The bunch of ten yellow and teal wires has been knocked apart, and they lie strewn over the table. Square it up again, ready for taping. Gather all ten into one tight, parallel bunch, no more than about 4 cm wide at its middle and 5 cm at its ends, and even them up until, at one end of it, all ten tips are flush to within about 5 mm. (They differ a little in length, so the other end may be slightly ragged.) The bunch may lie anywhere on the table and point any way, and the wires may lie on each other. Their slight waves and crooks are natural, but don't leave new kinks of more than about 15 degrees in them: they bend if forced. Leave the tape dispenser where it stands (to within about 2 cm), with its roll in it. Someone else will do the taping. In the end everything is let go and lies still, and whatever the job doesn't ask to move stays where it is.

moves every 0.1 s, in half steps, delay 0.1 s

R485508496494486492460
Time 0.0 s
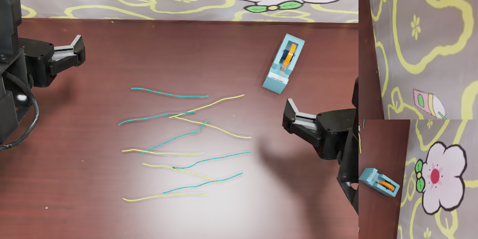C574 R559656309490559580599499513107e572649195 L447656336513558580599500484107e428653225

R470518492488472484460
R462518496487468482460
R462518496487468482471
R462516496487466482484
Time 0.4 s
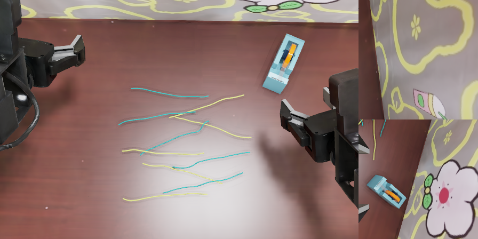C574 R553660307483567572595491531062e582648202 L447656336513558580599500484107e428653225

R467518496486468480493e617452592
R478518500485470478500e611440607
R473518500484466476500e596434618
R473518500483464475500e578430620
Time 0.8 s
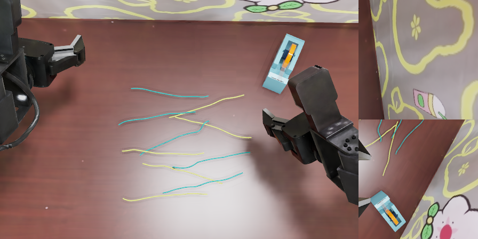C574 R543665305475578557581485556051e600639220 L447656336513558580599500484107e428653225

R475518503487466477500
R469518499488468479500
R464518495486468480500e517440600
R469518499488466479500e510436599
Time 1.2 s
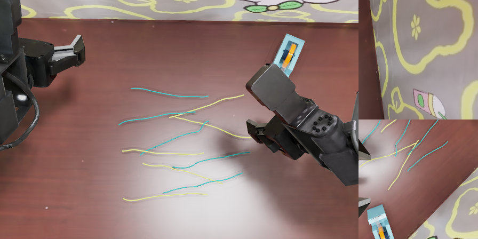C574 R536669303475587542563482576051e608628241 L447656336513558580599500484107e428653225

R471516500489466481500
R468516498489468481500
R466516499488468479500e474440594
R465518497486466480500e466436592
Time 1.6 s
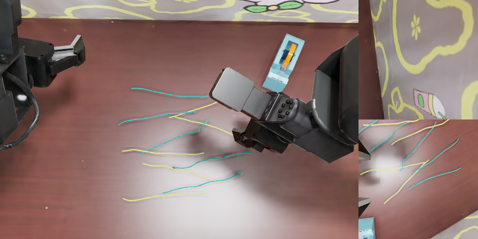C574 R529674301479594527540483590051e606617259 L447656336513558580599500484107e428653225

R469516499489466481500
R469516499489468481500
R467516496488468479500e444442573
R471516499489470481500e443436567
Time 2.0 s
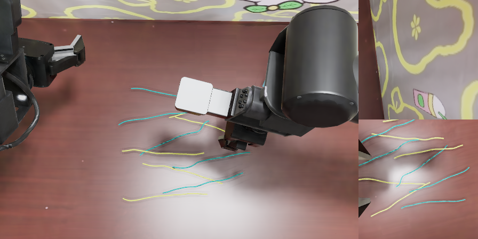C574 R522678300486598512516490598051e597607274 L447656336513558580599500484107e428653225

R477512502492474484500
R485510501494480487500
R489506501497488493500
R492504502497490495500e475456523
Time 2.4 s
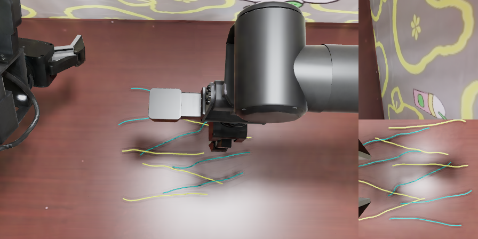C574 R518680299494600506501494600051e588597284 L447656336513558580599500484107e428653225

R490506498495490494500e472450525
R495504504498490492500
R492506502497490493500
R488506499495490494500e468464517
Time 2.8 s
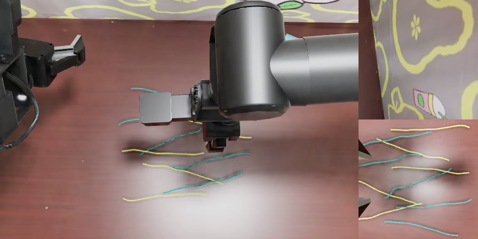C574 R516681299497600502494497600051e583591287 L447656336513558580599500484107e428653225

R489504501497490495500e466460516
R498502505500494496500
hold
hold
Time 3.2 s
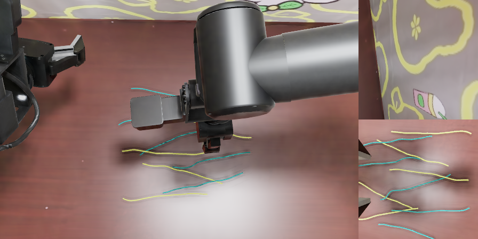C574 R515682298500600500489500599051e578586290 L447656336513558580599500484107e428653225

hold
hold
R477518507500488500470
R456538510500478500470
R466532503499484498480
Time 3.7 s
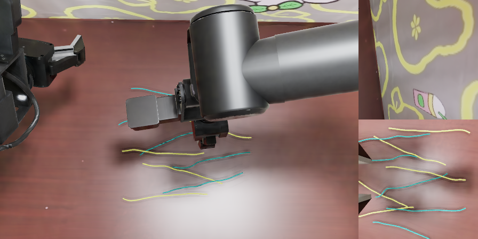C574 R509685300499600500481500598025e574587290 L447656336513558580599500484107e428653225

R475538503499484498495
R468550507500480500500
R474546501499484498500
R484542499499486498500
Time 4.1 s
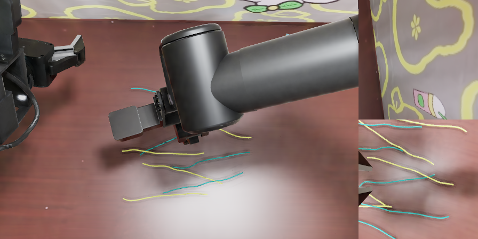C574 R503693301500600500469500595021e566589292 L447656336513558580599500484107e428653225

R487538502500488500500e486530498
R492536497499490498500e491534495
R492530493497492499500
R491524495498492501500
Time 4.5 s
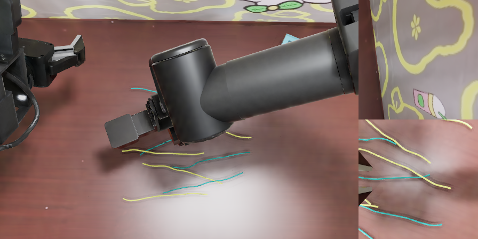C574 R501700302500600500461500592021e562593291 L447656336513558580599500484107e428653225

R496520500
R498514496500498500500
R498512496e506524495
R498514496e507528492
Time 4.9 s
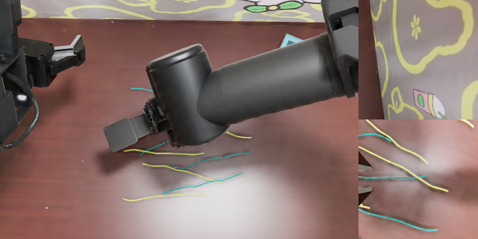C574 R500702302500600501459499591021e561594291 L447656336513558580599500484107e428653225

R500518491
R503516496
R501510497
R500506496
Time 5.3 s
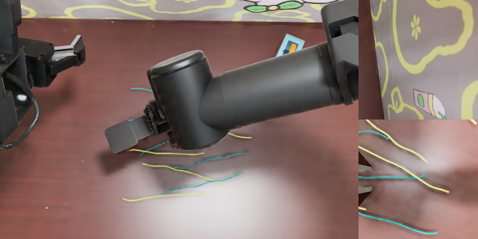C574 R500705302500600501459499591021e562598290 L447656336513558580599500484107e428653225

Re503512496
Re505510496
R500502496
hold
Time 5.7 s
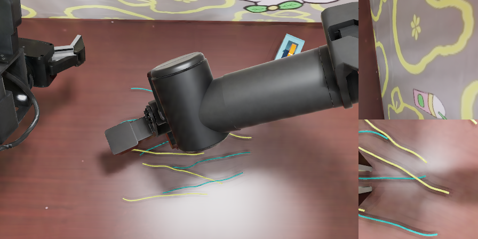C574 R500705302500600501459499591021e562599290 L447656336513558580599500484107e428653225

hold
hold
hold
hold
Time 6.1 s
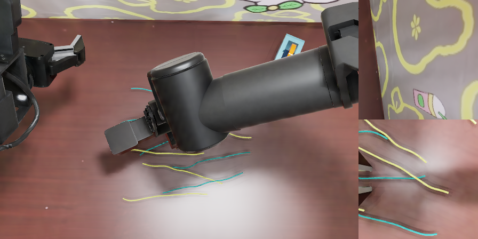C574 R500705302500600501459499591021e562599290 L447656336513558580599500484107e428653225

R502506499
R501510497
R502512499
R500512500
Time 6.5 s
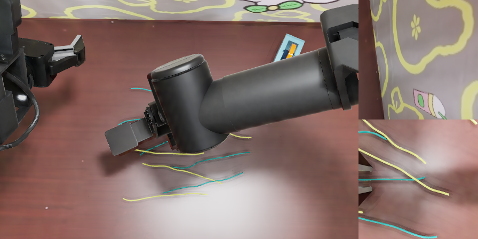C574 R500707301500600500459500591021e562600290 L447656336513558580599500484107e428653225

R498512501
R498510501e504522494
R499508503e507522492
R501506497
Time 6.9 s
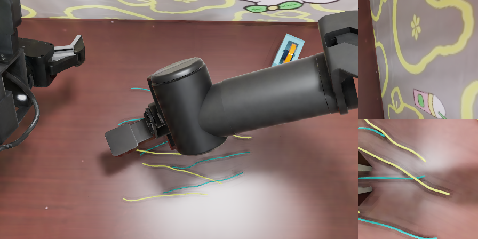C574 R500708302500600501459499591021e562602289 L447656336513558580599500484107e428653225

R501506497
R501506497
R501506497
R501506497
R501506497
R501506497
R501506497
R501506497
R501506497
R501506497
R501506497
R501506497
R501504497
R501502497
R501502497499500498480
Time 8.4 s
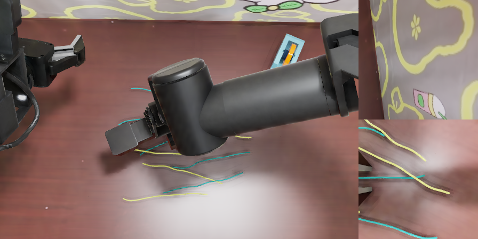C574 R500708302500600501459499591021e563603289 L447656336513558580599500484107e428653225

R501502497499500498480
R501502502500500500489e507512497
R501500502e511512495
R503498501500516500500
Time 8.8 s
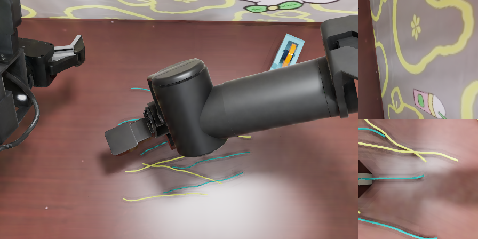C574 R500708302500600500459500591002e563605288 L447656336513558580599500484107e428653225

R502494508500532500500
R498490510499538503499
R499486507499538503499
R471458505500538500499
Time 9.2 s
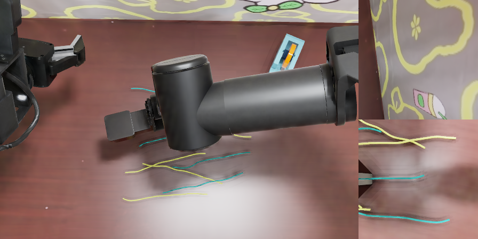C574 R501706303500600500483500599002e563610286 L447656336513558580599500484107e428653225

R440430504500538500499
R444448503500520504499
R478484500500506504499
R504504500
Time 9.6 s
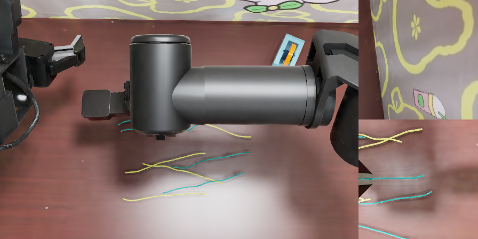C574 R493697304500600500499500600002e558613285 L447656336513558580599500484107e428653225

hold
hold
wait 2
R527506492500504500499
R556514482500508500499
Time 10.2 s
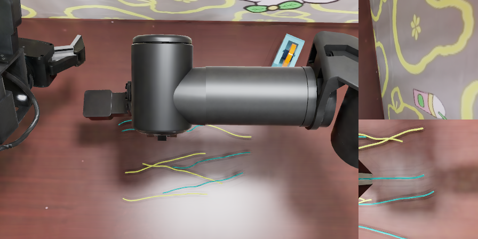C574 R495697303500600501500499600002e561614284 L447656336513558580599500484107e428653225

R571520477497512499499
R541512485498506501499
R539518488500508500499
R548528484500512500499
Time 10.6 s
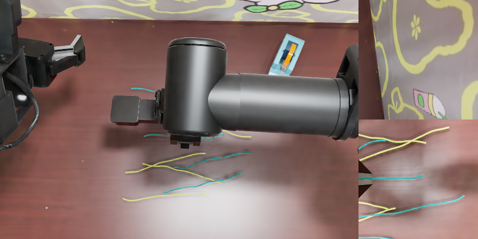C574 R506700300500600501507499600002e570617281 L447656336513558580599500484107e428653225

R541526485497510499499
R514518493
R497516499
R500516500e498486510
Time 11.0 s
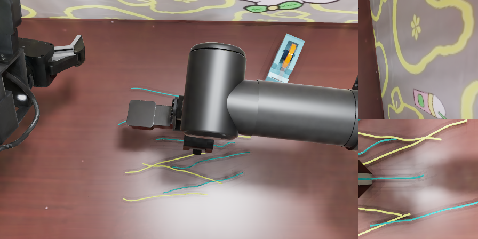C574 R511705299500600500511500599002e574619279 L447656336513558580599500484107e428653225

R501512497e497480512
R503504512
R503502505
hold
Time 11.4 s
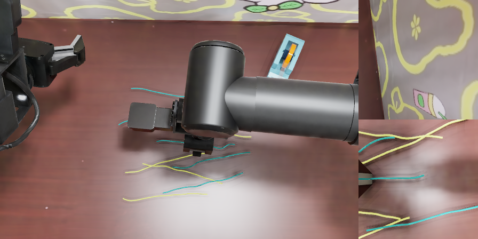C574 R511707298500600500511500599002e573617280 L447656336513558580599500484107e428653225

Re497482512
R499500503500500500514e496476515
R503498512502500499509
R500486500500500500508
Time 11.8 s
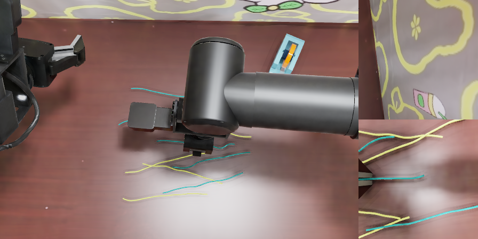C574 R511707299500600500511500599010e574615281 L447656336513558580599500484107e428653225

R498474496
R521466508501512502510e522470509
R545462516501522502509e544468503
R560460529502528499506
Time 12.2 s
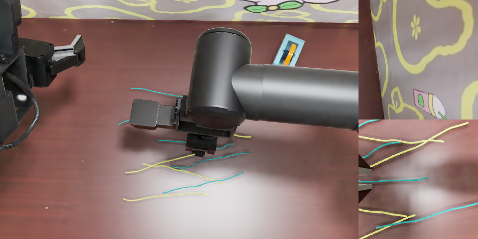C574 R516701299500600500518500598019e577613281 L447656336513558580599500484107e428653225

R554460521500528500500
R528478509499516503500
R504494500e509484505
R493500495e498484510
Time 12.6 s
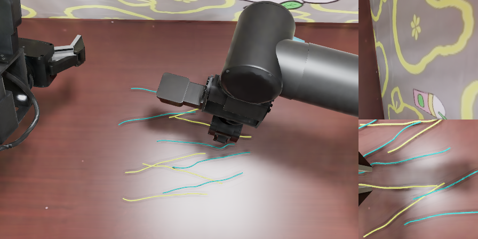C574 R523696302500600500529500596021e584612280 L447656336513558580599500484107e428653225

hold
hold
hold
hold
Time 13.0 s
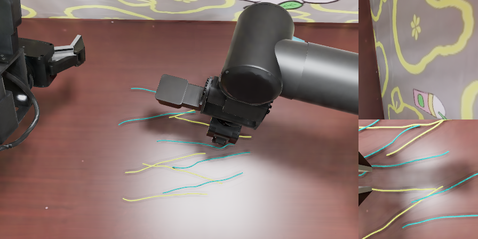C574 R523696302500600500529500596021e584610280 L447656336513558580599500484107e428653225

hold
hold
hold
hold
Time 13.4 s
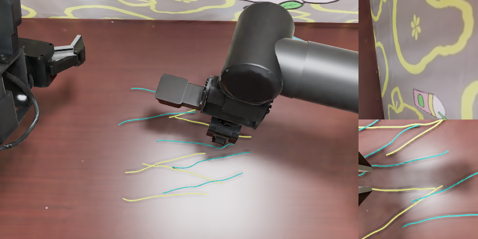C574 R523696302500600500529500596021e584610281 L447656336513558580599500484107e428653225

R493522517
R483544535
R481554540
R489534523e467484518
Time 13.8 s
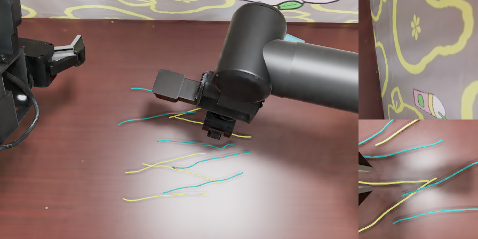C574 R520703308499600500530500595021e580609282 L447656336513558580599500484107e428653225

R498520505e482482513
R503516505
R503516501
R499512498
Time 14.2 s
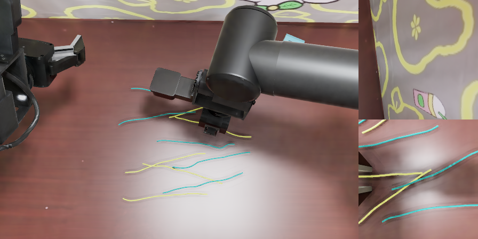C574 R520707309500600500530500595021e577608284 L447656336513558580599500484107e428653225

R498510496
R497508495
R497506495499500498480e493488508
R497504495499500498480e493486508
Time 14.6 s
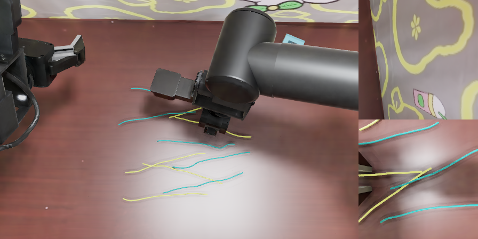C574 R520708309500600500530500595016e577608284 L447656336513558580599500484107e428653225

R500500500500500500490
R500500500
hold
hold
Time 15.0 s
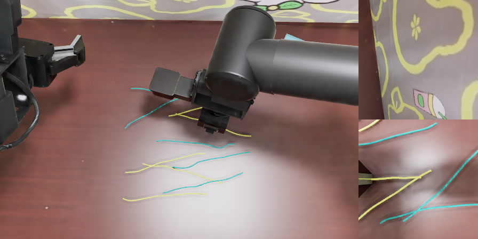C574 R519707309500600500531500595001e576606285 L447656336513558580599500484107e428653225

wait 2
R504498494502488499500
R508496489502476499500
R499482489500476500500
R489468496500478500500
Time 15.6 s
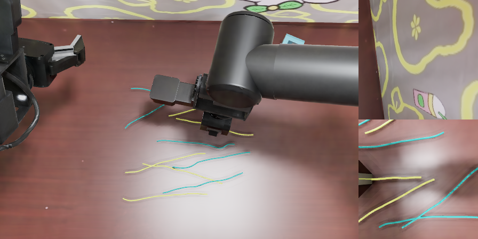C574 R520707308500600500521500598001e576604286 L447656336513558580599500484107e428653225

R456452506500482500500
R430444511500486500500
R447464510503492501500
R484486508
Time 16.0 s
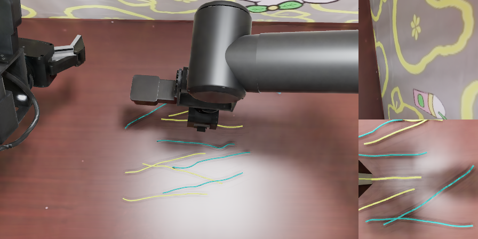C574 R510698309499600501509499600001e571598289 L447656336513558580599500484107e428653225

R504500498
hold
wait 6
R500510482500498500500
R500520462
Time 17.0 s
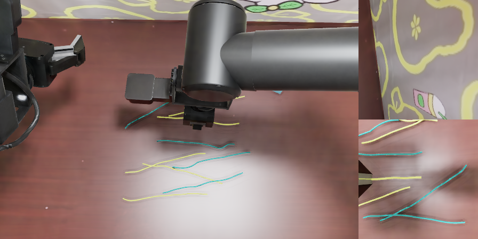C574 R511698308500600502508498600001e570599289 L447656336513558580599500484107e428653225

R500530458497496499500
R499532465
R498528481
R497524490
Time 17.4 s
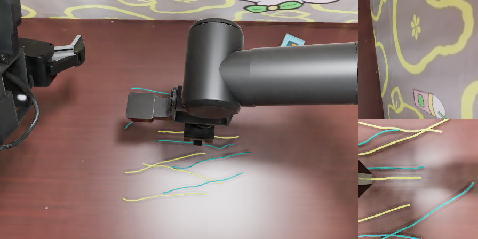C574 R511704301500600501507499600001e570602288 L447656336513558580599500484107e428653225

R498516501
R500512500
R498508501
R498506501
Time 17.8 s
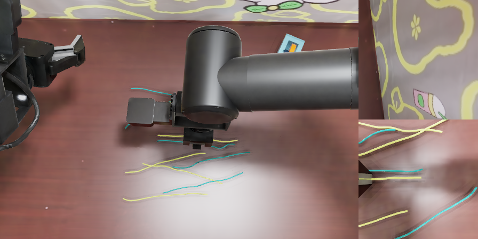C574 R511706302500600500507499600001e570604287 L447656336513558580599500484107e428653225

R498504501
hold
R497502499500498500514
R498500501501498502509
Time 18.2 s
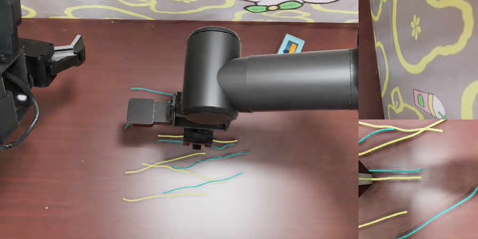C574 R511707301500600500506500600004e570604287 L447656336513558580599500484107e428653225

R500486500501500502509
R501472502
R525460492500488500510e528456509
R555454480500476500509e555438505
